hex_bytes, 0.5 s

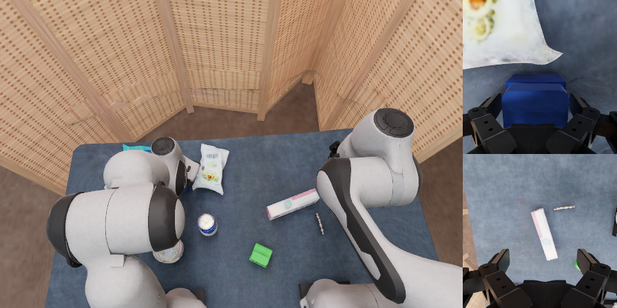R 278 783 274, -2 100 4, 5 4 -100, 85. L -211 1097 366, 1 100 0, -33 0 -95, 85. Camera 1122, -1 91 40, 100 1 0

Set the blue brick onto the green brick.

8008008008008008000028037FD7F27F87EE801BC9
